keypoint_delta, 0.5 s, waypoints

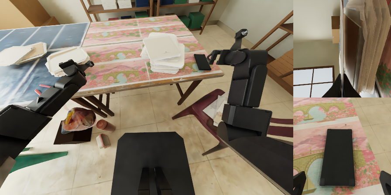R 400 306 426, 3 56 83, 100 0 -4, 99. L -451 323 406, -62 12 77, 7 99 -10, 2. Base. Camera 405, -1 88 48, 100 1 0

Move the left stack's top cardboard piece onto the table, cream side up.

R500500500495500500504500500 L500454502499494501499503500
